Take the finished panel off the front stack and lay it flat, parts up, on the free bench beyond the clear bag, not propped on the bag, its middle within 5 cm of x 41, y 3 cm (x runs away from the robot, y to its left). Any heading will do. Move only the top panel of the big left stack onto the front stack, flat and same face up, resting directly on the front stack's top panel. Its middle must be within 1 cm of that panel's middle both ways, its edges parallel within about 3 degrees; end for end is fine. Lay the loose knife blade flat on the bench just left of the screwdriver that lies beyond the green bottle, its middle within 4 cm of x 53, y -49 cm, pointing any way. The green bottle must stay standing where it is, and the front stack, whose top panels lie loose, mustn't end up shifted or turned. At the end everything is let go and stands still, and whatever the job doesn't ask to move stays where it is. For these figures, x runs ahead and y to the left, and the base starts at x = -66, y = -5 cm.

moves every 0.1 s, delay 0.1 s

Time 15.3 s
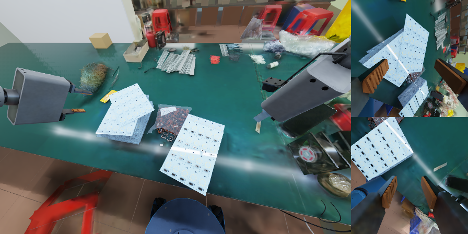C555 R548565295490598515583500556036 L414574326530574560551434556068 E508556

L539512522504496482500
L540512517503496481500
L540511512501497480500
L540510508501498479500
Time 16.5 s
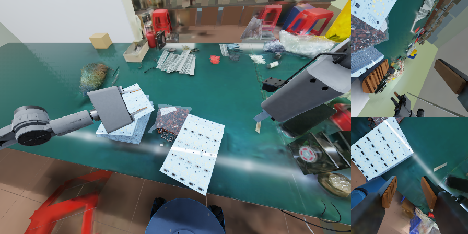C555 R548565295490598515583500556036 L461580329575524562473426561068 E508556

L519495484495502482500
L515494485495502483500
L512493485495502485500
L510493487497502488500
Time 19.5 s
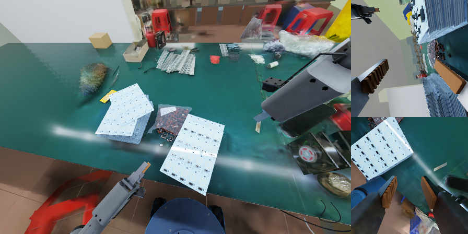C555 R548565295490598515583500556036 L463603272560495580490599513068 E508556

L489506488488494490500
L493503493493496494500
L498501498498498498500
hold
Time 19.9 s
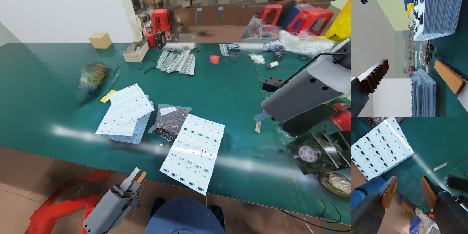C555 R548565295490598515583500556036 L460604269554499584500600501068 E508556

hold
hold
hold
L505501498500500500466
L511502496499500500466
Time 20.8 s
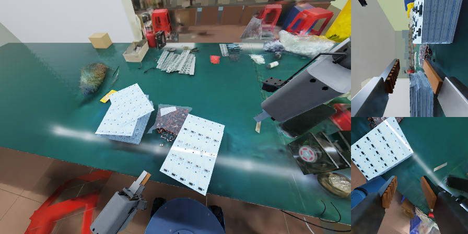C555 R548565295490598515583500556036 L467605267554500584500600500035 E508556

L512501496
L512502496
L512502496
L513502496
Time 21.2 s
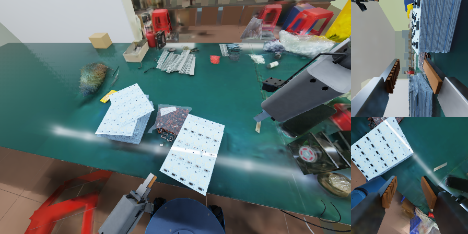C555 R548565295490598515583500556036 L472606265554500584500600500034 E508556

L513502496
L513502496
L513502496
L512501496
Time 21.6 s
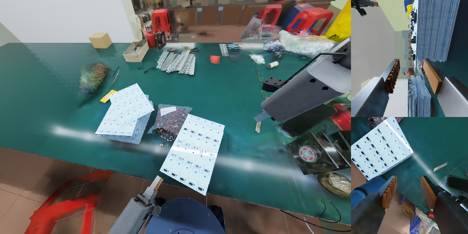C555 R548565295490598515583500556036 L477608264554500584500600500034 E508556

L512500500
L512499505
L512499506
L512500505
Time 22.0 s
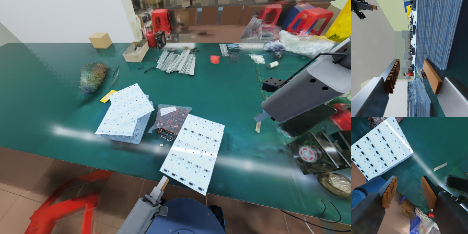C555 R548565295490598515583500556036 L482608265554500584500600500034 E508556

L510500508
L508499511
L506499510
L504499506500501500495
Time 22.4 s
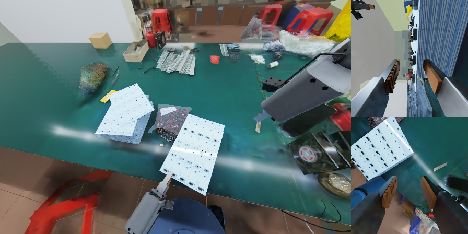C555 R548565295490598515583500556036 L486608268554500584500600500034 E508556

L503500504500501500495
L502500503501500500469
L501499501501500500470
L500499500500500500495
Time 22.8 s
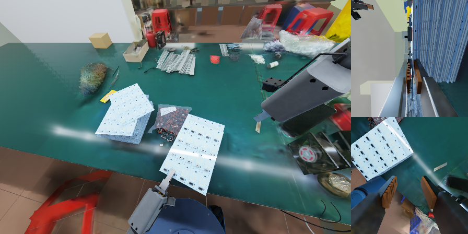C555 R548565295490598515583500556036 L487608269555500584500600500006 E508556

L500500500500500500495
L500500500500500500495
L500490500
L500480500
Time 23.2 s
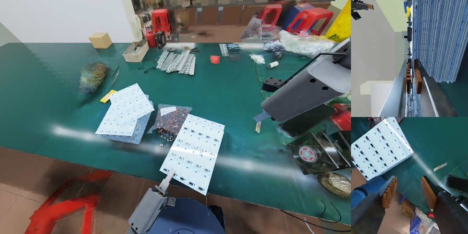C555 R548565295490598515583500556036 L487607270554500584500600500006 E508556

L499470517503500497495
L497463535506500495495
L498463536508500495495
L501465532508500495495
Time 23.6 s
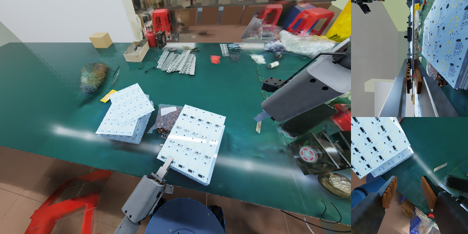C555 R548565295490598515583500556036 L486592280554491584505600508006 E508556

L503469534505500497495
L505472538503500498495
L508469537500500500495
L509464534497500502495
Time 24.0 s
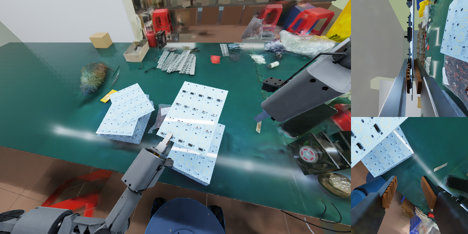C555 R548565295490598515583500556036 L488579296554486583507599512006 E508556

L511461531494500503495
L513458529493500504495
L508476515496501502495
L503493503
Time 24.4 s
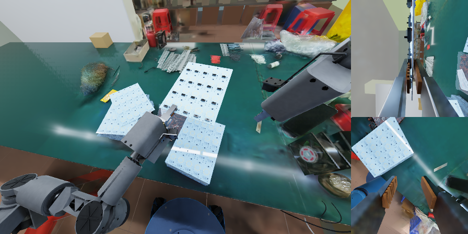C555 R549565294490598515583500555036 L493564307555494583503600505006 E508556

hold
hold
hold
L502503504500499501495
L507510517502498503495
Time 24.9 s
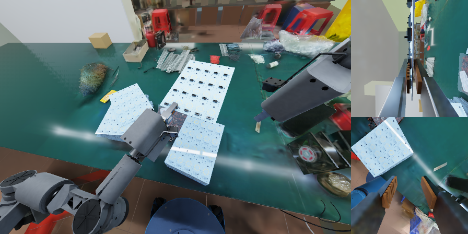C555 R548565295490598515583500556036 L493566309554495584501600505006 E508556

L511518532503498506495
L513523544503497508495
L511525554503495509495
L506522557503495508495
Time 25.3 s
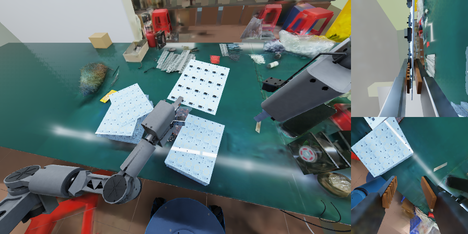C555 R548565295490598515583500556036 L498575326550497586490599509006 E508556

L502516552502495507495
L499511542501495505495
L499506526501497503495
L500502510
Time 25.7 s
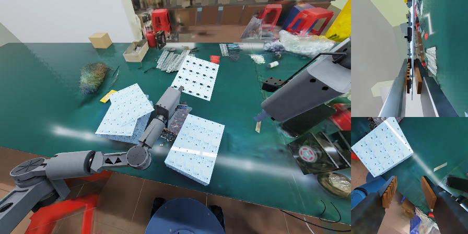C555 R548565295490598515583500556036 L498581344544499590482598510006 E508556

hold
hold
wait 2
L501505504498500500495
L505518514494501501495
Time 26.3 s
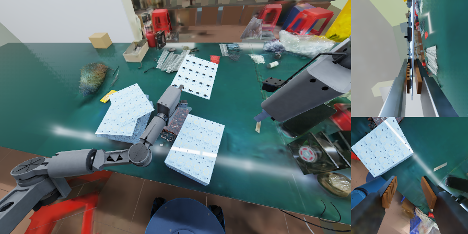C555 R548565295490598515583500556036 L498583346545502589481598507006 E508556

L508533525490501502495
L509543533486501502495
L507545536484501500495
L505539533484500498495
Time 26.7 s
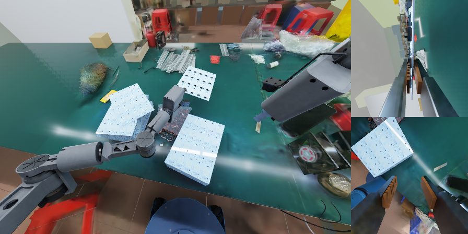C555 R548565295490598515583500556036 L501599359546519587480597490006 E508556

L503532529486499497495
L502522523490499496495
L501511513494500497495
L500503505
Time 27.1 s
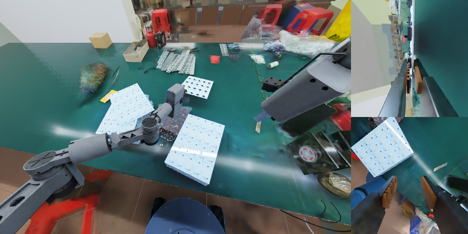C555 R548565295490598515583500556036 L502609369546530583485595474006 E508556

hold
hold
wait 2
L500503499
L499507499
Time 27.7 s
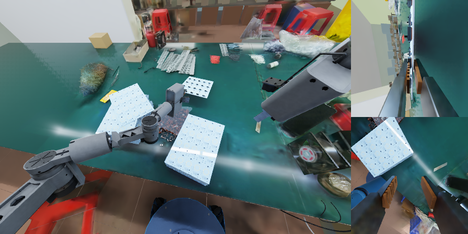C555 R548565295490598515583500556036 L502609369547530583485595474006 E508556

L500509500496499502520
L501510501493499504520
L502512502489500505526
L501513503486500507520
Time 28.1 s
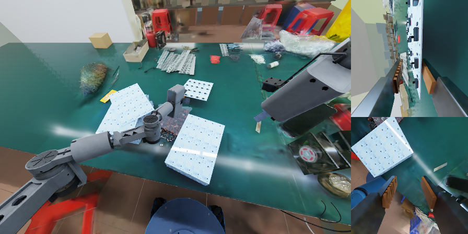C555 R548565295490598515583500556036 L502614369544542580479591464041 E508556

L501509502490499504500
L503508501491499503515
L502512502490500506515
L503512502490500505500
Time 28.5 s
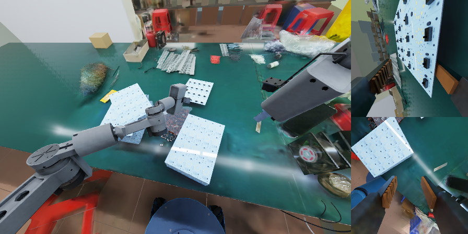C555 R548565295490598515583500556036 L503619370539557572472582451060 E508556

L500506495494500502500
L497499488
L493499488
L492499489
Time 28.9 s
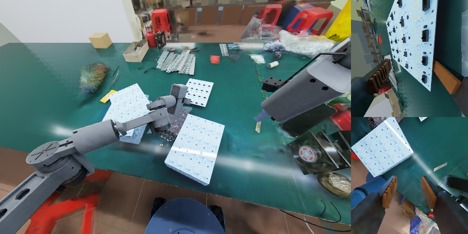C555 R548565295490598515583500556036 L502620367538561569470579447060 E508556

L495500494
L495481492503500498485
L492462487507500496485
L492452491512500494480
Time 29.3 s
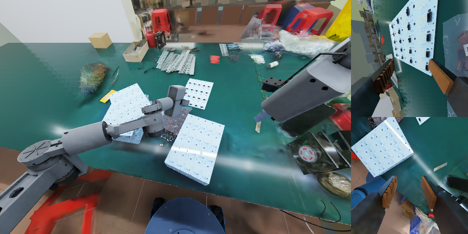C555 R548565295490598515583500556036 L500612362540557572472582451046 E508556

L494449496515500492483
L497471498509500496495
L498494500
hold
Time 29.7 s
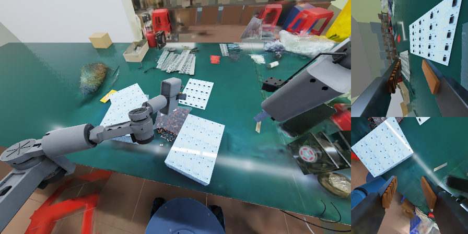C555 R548565295490598515583500556036 L498599361543544579479590461031 E508556

hold
hold
L499502498501500501500
L496505493503498503500
L493508486504496506500
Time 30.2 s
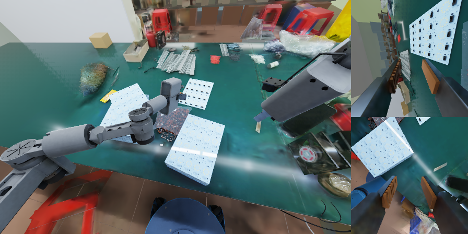C555 R548565295490598515583500556036 L497600360541543580477590463030 E508556

L490508480506495508500
L488503475509494507500
L486496471511492505500
L483488467512490503500
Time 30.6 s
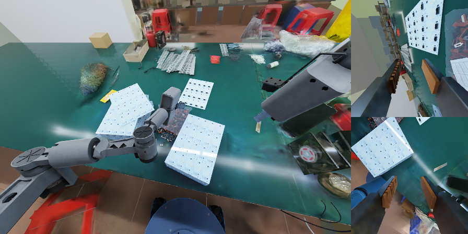C555 R548565295490598515583500556036 L491601349528536589471592473030 E508556

L480480466512489501500
L476475467511489498500
L477474468510490496500
L477476472509490495500
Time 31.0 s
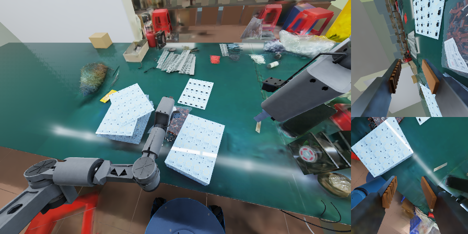C555 R548565295490598515583500556036 L482591335513519597476596484030 E508556

L480481478506492495500
L488489487503496497500
L496496495
hold
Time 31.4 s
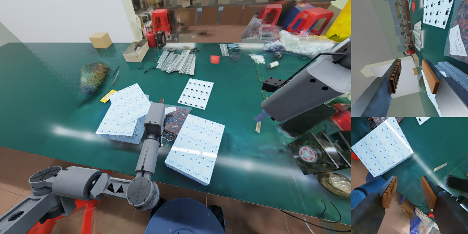C555 R548565295490598515583500556036 L477585329507513599482598489030 E508556

hold
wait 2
L494506500501496498500
L478520498503488494500
L464533492505481492500
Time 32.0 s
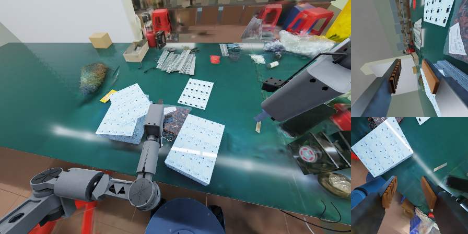C555 R548565295490598515583500556036 L472589328499511599488599489030 E508556

L460537482507479492500
L467531474508482493500
L479519479506489496500
L493507492502496499500
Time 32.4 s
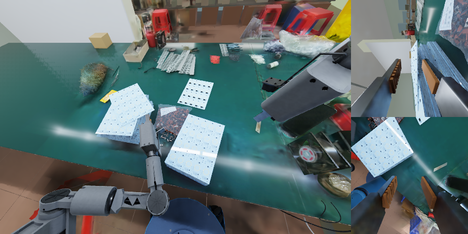C555 R548565295490598515583500556036 L458602320474502597500600498030 E508556

L499502498
hold
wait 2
L498499506
L497500512
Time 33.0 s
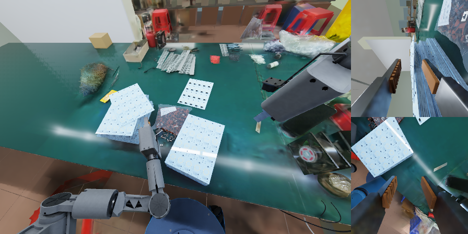C555 R548565295490598515583500556036 L458602320474502596501600498030 E508556

L496500513
L496500513
L497500508
L497500508
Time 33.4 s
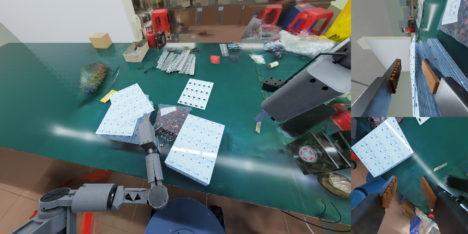C555 R548565295490598515583500556036 L456602325474502596501600498030 E508556

L496500512
L496500513
L496500513501500500500
L498499508
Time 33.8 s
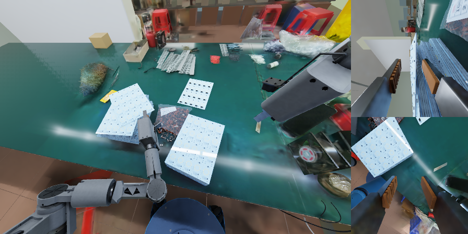C555 R548565295490598515583500556036 L455602330474501596501600499030 E508556

L498499506
L498500508
L498500505500500501470
L499500501500500501470
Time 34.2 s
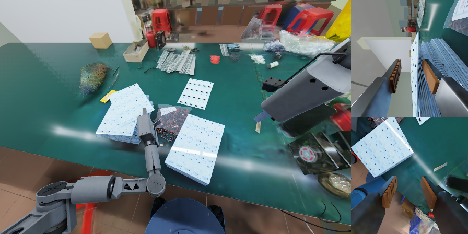C555 R548565295490598515583500556036 L454602333474501596501600499004 E508556

L500500500500500500495
hold
hold
hold
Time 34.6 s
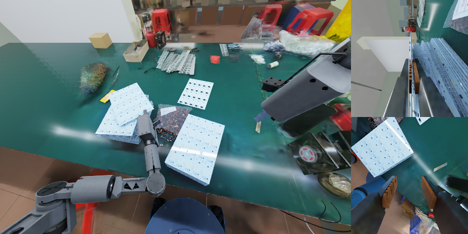C555 R548565295490598515583500556036 L454601333474501596500600499002 E508556

L500484500
L500469500
L500458500
L500451500
L500471500
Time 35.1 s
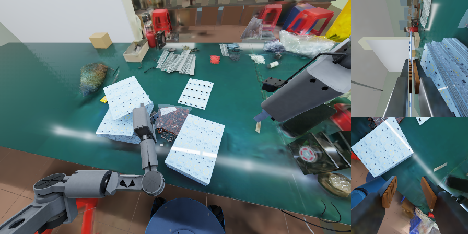C555 R548565295490598515583500556036 L454586333474502596500600498002 E508556

L500494500
hold
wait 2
L505501495500503499498
L519504480499512496498
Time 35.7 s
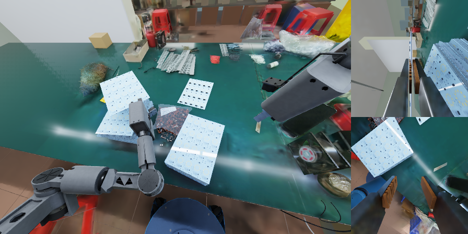C555 R548565295490598515583500556036 L455584332475501597501600499002 E508556

L533503461499520492498
L536496448499524489498
L529487445499522488498
L519481453500517488498
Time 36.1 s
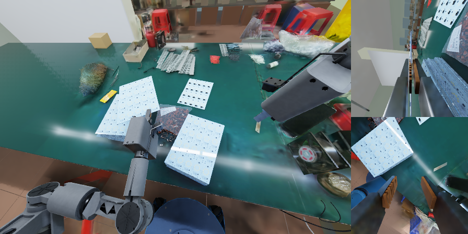C555 R548565295490598515583500556036 L469581312509503600516599495003 E508556

L510485470500511492498
L502494489499504497498
hold
hold
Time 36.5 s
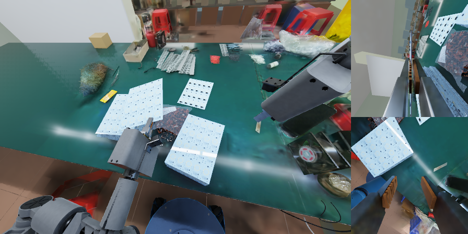C555 R548565295490598515583500556036 L471578304518503598522597493003 E508556

hold
hold
L503502498501501500498
L513507491502504501498
L525515481503509503498
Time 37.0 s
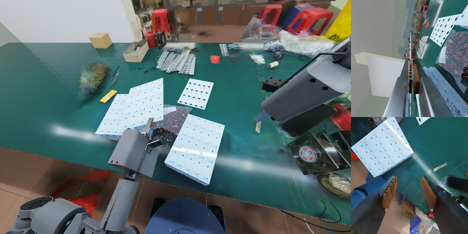C555 R548565295490598515583500556036 L474579303521501598521598494003 E508556

L535523470504514505498
L543529457505517507498
L548532445504520509498
L547535436503521509498
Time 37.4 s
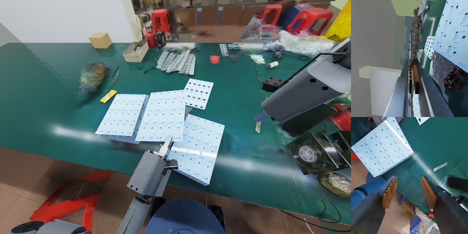C555 R548565295490598515583500556036 L492590285545498589510600497002 E508556

L541533434502520508498
L532526442501517507498
L519516463500510504498
L506506486500503501498
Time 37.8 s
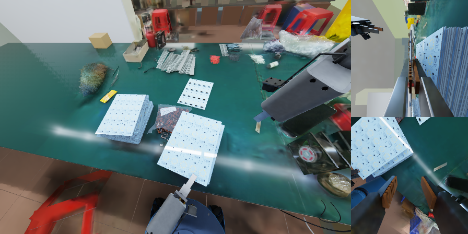C555 R548565295490598515583500556036 L506601262565502576499600498002 E508556

L501501497
hold
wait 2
L500507500
L500519500
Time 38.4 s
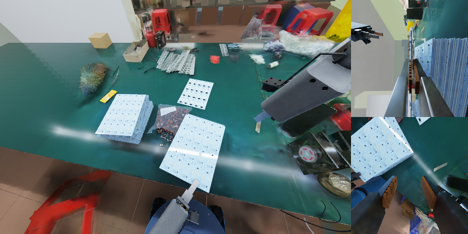C555 R548565295490598515583500556036 L506603261565502576499600498002 E508556

L500521500
L500510501
L499502501
hold
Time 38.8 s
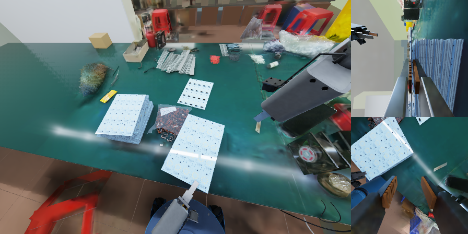C555 R548565295490598515583500556036 L506608261565502576499600498003 E508556

hold
hold
L500500500500501500526
L500500500500501500526
L500500500500500500508
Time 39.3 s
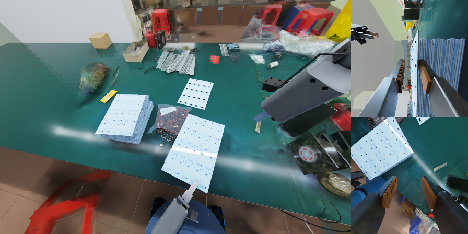C555 R548565295490598515583500556036 L506608261566502575499600498028 E508556

hold
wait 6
L495501497
L490502494499500501500
L488502493
